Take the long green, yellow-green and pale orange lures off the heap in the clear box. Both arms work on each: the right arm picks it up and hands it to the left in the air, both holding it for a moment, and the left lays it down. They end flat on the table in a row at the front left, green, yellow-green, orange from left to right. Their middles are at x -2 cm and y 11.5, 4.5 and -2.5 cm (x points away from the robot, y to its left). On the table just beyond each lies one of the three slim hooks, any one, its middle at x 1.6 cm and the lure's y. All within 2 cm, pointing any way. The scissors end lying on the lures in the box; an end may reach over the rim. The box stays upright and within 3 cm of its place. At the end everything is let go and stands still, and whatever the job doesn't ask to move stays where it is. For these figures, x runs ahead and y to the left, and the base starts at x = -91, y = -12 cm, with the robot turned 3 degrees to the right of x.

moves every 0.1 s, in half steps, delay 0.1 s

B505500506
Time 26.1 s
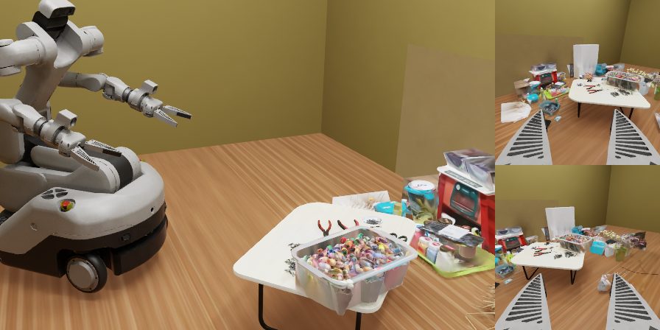C520 R387646662589534469466502406119e241600735 L432645782589533468467498406119e278598839 E500533

B510499509
B515499513
B519499515
B521499515
B521498515
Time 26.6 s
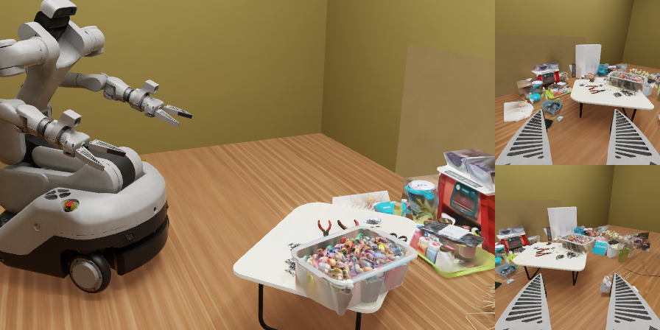C520 R392646663589534471468502405119e243600732 L434645783590533470469498405119e279598837 E500533

B522498515
B521498515
B522498516
B522498516
B522498516
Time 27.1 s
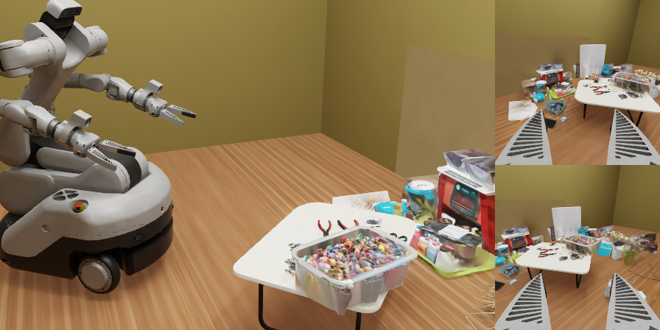C520 R402647663591534475473502404119e250600726 L438645786591533474474498404119e281598832 E500533

B522498515
B522498515
B521498515
B521498516
B521498516
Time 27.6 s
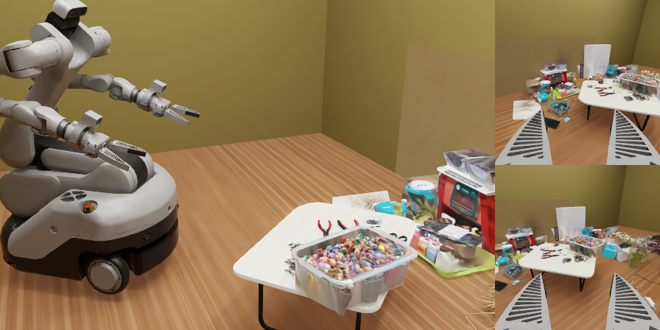C520 R410647664591534478476502403119e256600721 L442645787592533478477498403119e283598828 E500533

B522498515
B522498515
B522498515
B522499515
B522499516
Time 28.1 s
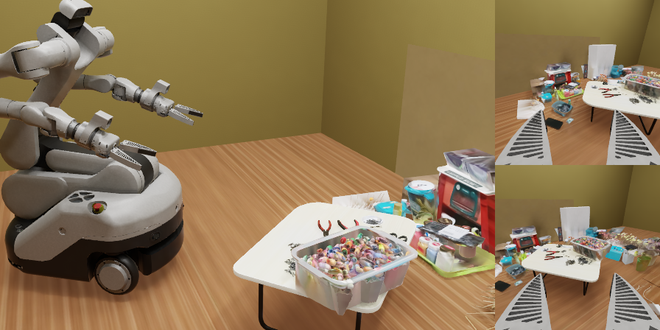C520 R419647664592534482480502402119e263600716 L446645789593533481481498402119e286598824 E500533

B522499515
B522500516
B522500515
B522500516
B522500516
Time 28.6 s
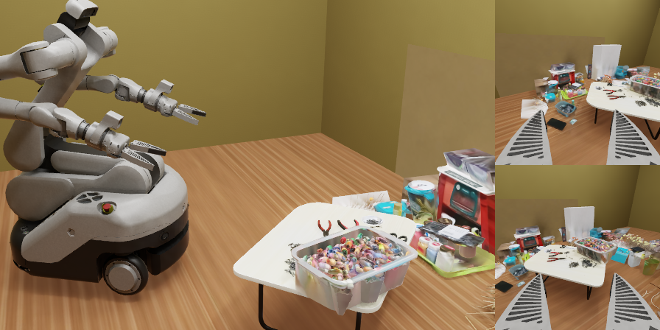C520 R428647665593534486484502401119e270600710 L450645791593533485485498401119e288598819 E500533

B522500516
B522501516
B522501515
B522501515
B522500515
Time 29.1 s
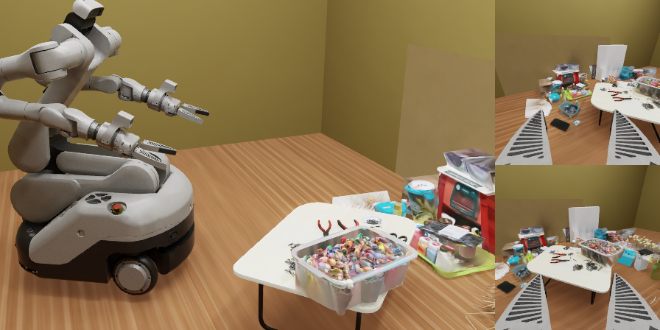C520 R437647667593534489488502401119e277600706 L454645794594533489489498401119e291598815 E500533

B522500515
B522500515
B522500516
B522500516
B522500516
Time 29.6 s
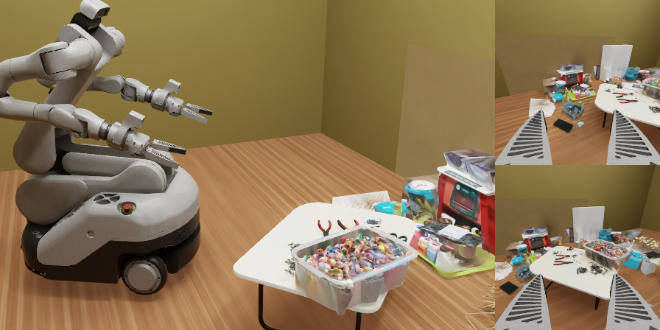C520 R446647669594534493492502400119e285600702 L458645797594533493493498400119e294598812 E500533

B522500515
B522500515
B522500515
B522500515
B522500516
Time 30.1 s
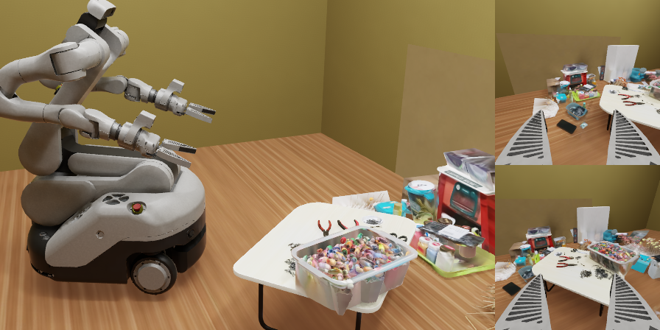C520 R454647672594534497496502400119e292600697 L461645799594533496497498400119e297598808 E500533

B522500516
B522500516
B522500515
B522500515
B522500515
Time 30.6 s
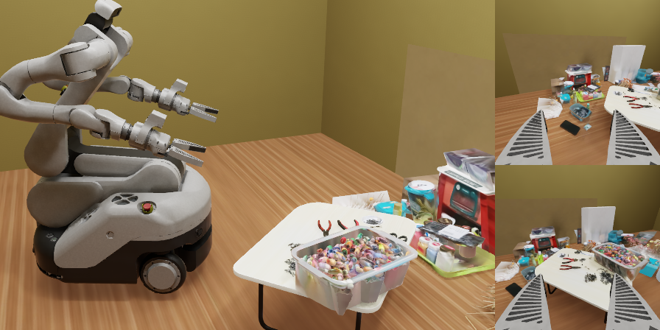C520 R463647674594534501500502400119e300600694 L465645802594533500501498400119e301598804 E500533

B523500516
B523500516
B523500516
B522500515
B522500515
